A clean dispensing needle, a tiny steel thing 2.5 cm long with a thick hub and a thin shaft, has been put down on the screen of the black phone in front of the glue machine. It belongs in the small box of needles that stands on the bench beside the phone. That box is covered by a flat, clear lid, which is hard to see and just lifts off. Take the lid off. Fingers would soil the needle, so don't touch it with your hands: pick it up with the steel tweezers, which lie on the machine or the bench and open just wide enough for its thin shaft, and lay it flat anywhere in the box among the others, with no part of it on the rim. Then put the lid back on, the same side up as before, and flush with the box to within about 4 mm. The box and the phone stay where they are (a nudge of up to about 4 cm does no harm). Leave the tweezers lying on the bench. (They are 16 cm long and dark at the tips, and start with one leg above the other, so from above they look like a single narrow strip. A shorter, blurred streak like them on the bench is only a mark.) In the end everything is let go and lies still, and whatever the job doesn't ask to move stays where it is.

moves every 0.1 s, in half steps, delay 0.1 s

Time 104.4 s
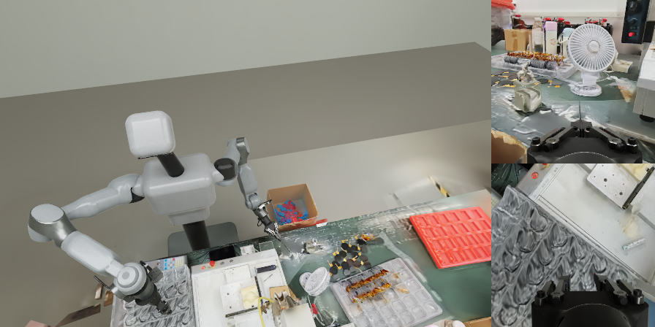C550 R420794309517598491576481438038e325703358 L554871413561527426423496436003e484781523

L531544482
L516532487
L509524493e491526485
L504516500e486516492
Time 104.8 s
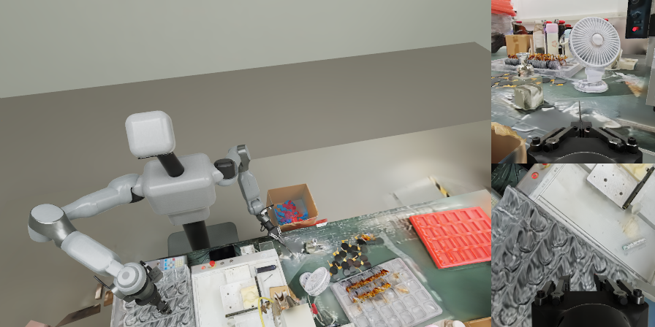C550 R420794309517598491576481438038e325703358 L558878410562524426424499435003e485790518

L506508502
L504502502
hold
hold
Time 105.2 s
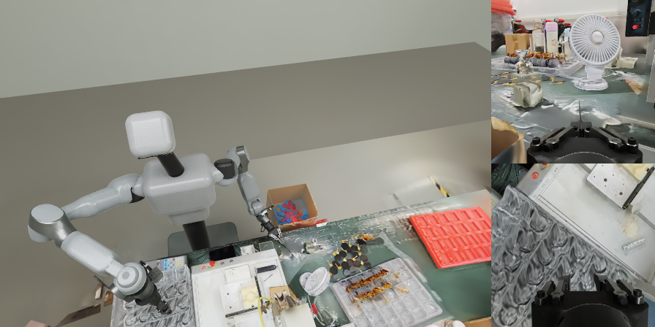C550 R420794309517598491576481438038e325703358 L559879410563525426424499435003e484792517

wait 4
L501500503501500498515
L501500503501500498515
L500500500500500500512
hold
hold
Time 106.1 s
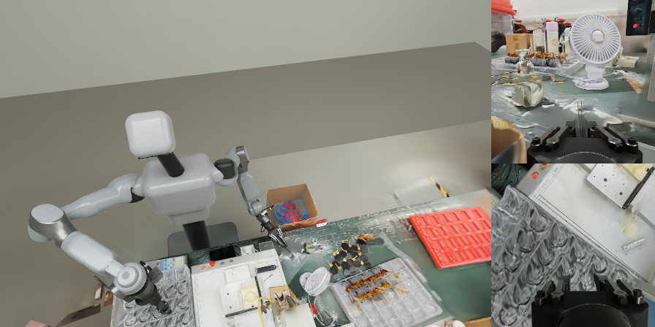C550 R420794309517598491576481438038e325703358 L559879410563525426424500435016e483791517

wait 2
L494474504
L489450511502502501500
L475458513515510511519
L461474510529520519519
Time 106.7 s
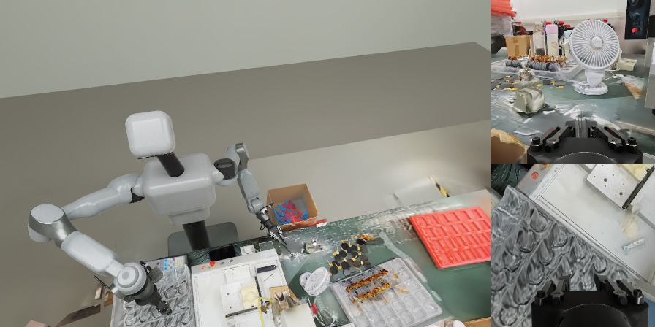C550 R420794309517598491576481438038e325703358 L557875412561528426423500436019e484786520

L452480506536526523535
L444486505539528525525
L432490507544534525534
L422492507548536524522
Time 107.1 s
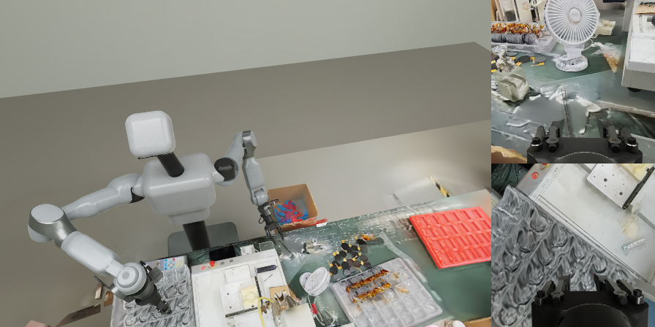C550 R420794309517598491576481438038e325703358 L547873414541558429413502451057e496767526

L421496508545534521524e573434487
L420496506541532517514e565456479
L440500508532524511512
L457496500521518507506
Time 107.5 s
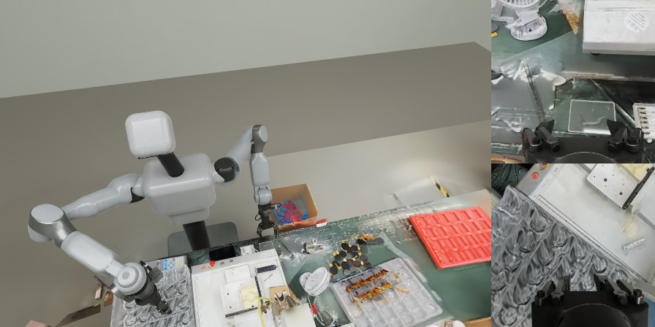C550 R420794309517598491576481438038e325703358 L532874417516582446404501472084e510754523

L478500502511508505500
L491498501
hold
hold
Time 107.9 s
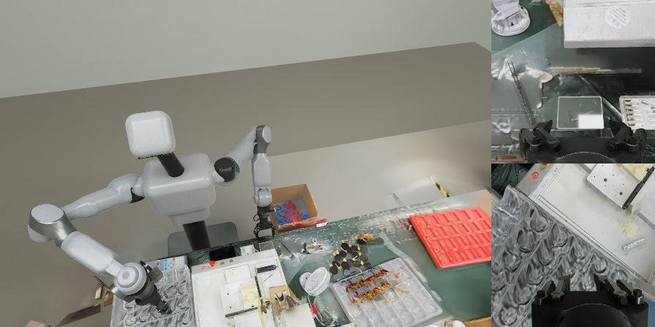C550 R420794309517598491576481438038e325703358 L528874417511586451403500477088e515753521

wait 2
L503508482
L506516464
L511524463
L508530475e537522472
L506532490e535512473
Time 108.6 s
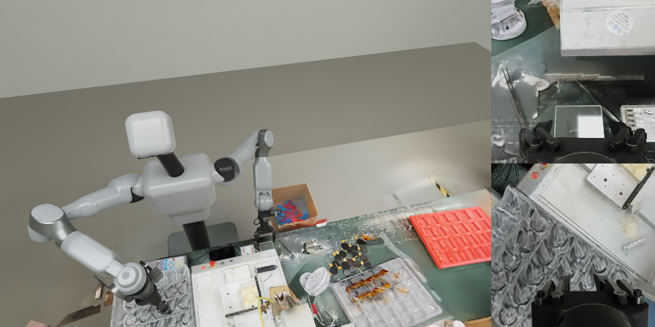C550 R420794309517598491576481438038e325703358 L529877411511586451403500478088e519758518

L503528493
L502524501
L503516499
L504510502
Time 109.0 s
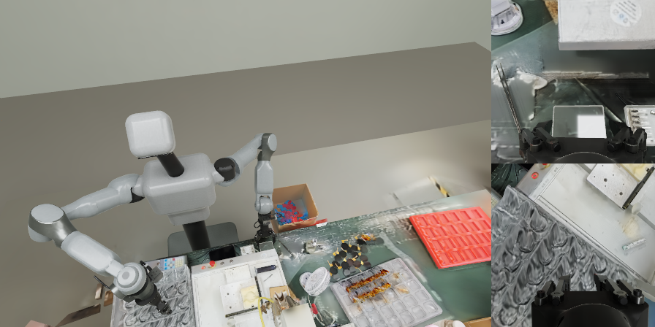C550 R420794309517598491576481438038e325703358 L529881410511587451403500478088e523761514

L504504500e509496493
L504502500501500498488e509496493
L502502501501500498488
L499502502500500500491
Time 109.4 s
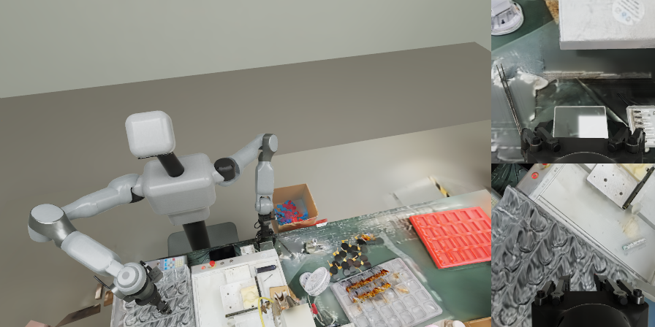C550 R420794309517598491576481438038e325703358 L530882410512586451403500478083e524761514

hold
hold
hold
L501502503500500500506
